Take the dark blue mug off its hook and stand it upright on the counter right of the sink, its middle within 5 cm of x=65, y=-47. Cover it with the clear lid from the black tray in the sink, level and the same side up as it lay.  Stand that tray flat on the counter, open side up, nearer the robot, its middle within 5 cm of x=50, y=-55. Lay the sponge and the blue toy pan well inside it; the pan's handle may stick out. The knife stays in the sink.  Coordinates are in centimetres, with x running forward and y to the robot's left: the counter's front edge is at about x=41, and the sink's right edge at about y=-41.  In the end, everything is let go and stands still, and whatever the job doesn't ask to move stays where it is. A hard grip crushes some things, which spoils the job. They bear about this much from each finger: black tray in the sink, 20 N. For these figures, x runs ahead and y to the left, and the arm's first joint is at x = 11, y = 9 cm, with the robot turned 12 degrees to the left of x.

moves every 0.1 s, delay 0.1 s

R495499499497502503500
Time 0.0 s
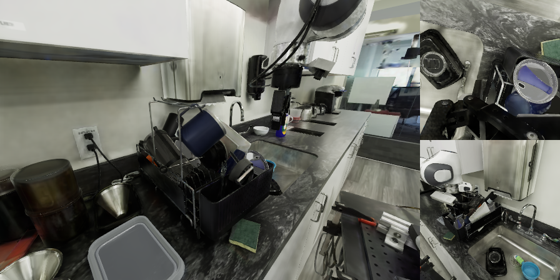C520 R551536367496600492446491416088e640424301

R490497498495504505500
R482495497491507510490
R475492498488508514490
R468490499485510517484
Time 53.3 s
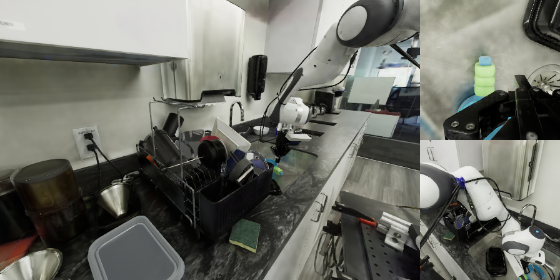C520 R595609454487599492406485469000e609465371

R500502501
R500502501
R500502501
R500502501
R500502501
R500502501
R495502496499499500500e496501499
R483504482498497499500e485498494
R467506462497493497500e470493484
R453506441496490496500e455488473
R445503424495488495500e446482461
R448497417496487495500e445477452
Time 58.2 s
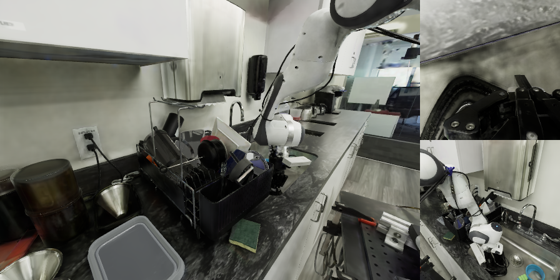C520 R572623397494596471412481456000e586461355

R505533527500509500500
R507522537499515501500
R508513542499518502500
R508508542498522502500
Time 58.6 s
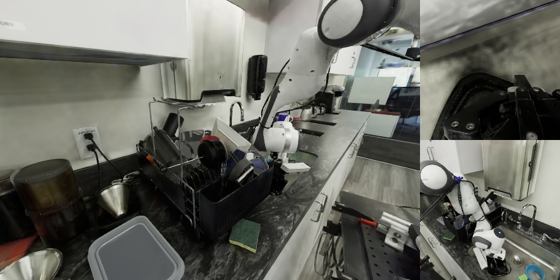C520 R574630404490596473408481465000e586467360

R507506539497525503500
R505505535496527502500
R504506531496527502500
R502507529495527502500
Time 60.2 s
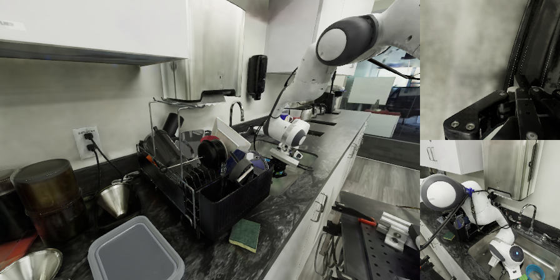C520 R578629442462593502428469562000e597476372

R487510540509518497500
R488508525507514496500
R489506511504511495500
R492503491501507493500
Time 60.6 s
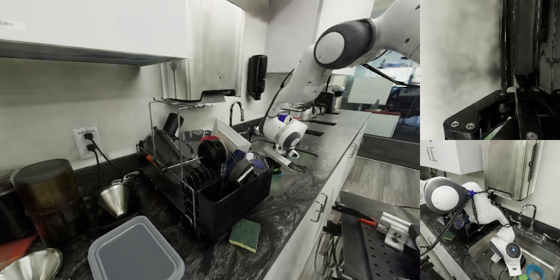C520 R575629449466593514436466569000e594477371

R493500477499504492500
R492502473498502494520
R492502472498502496520
R491501476499501498540
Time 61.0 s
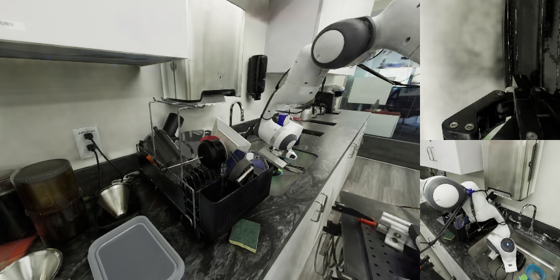C520 R573631443471595514436470571017e591477369

R491501479500501499532
R489501487501500502522
R488501494503500504513
R491500498502499504500
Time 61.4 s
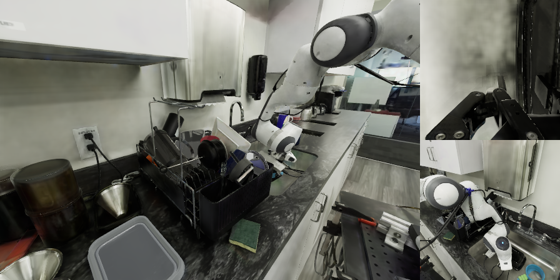C520 R570631440470594515438469572044e590477369

R492500503503499505500
R492499507503499505500
R490499509504499506500
R489500510504499506500
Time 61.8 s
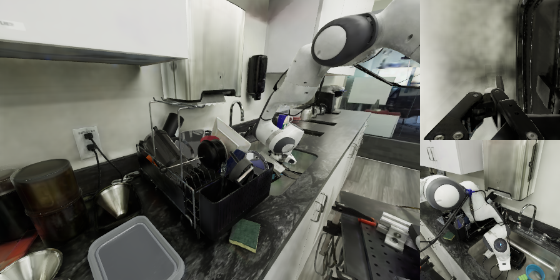C520 R568631440466593518439465571044e591477369

R489501510504498506500
R488503510503498506500
R489504508502498506500
R490504507502498505500
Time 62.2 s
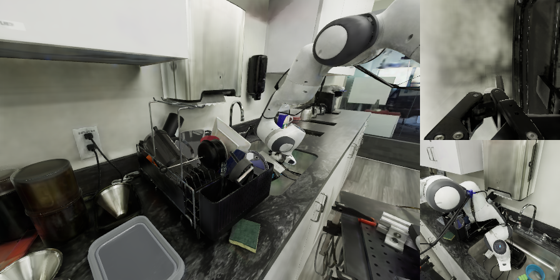C520 R567631442463591520441460570044e593477370

R490504507501498504500
R490504507501498503500
R490504507501498503500
R490504507501498503500
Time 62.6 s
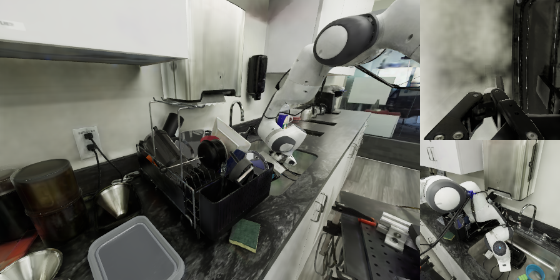C520 R567631442462590521441459570044e594477371

R490504507501498503500
R490504507501499503500
R490503507
R490503507
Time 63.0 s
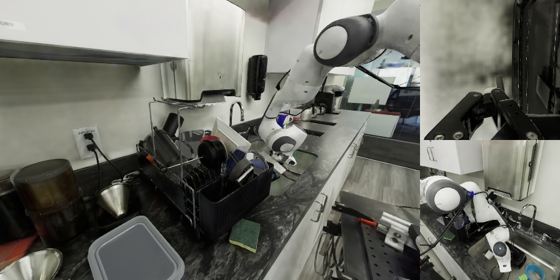C520 R567631442461590520441459570044e594477371

R490503507
R490503507
R490503507
R490503507
R491501504502499503500
R492499501503499504500
R491496502504499505500
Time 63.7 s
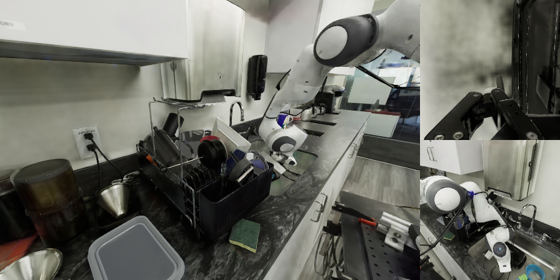C520 R567631442461589522442458569044e594477371

R490492502505499507500
R489488504506500508500
R488485505506500508500
R486481506507499509500
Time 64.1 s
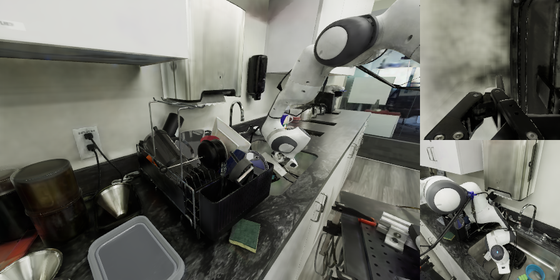C520 R567631442457586526444452568044e595477372

R485478508508499509500
R484475509509499510500
R483474510509499510500
R482475511509500510500
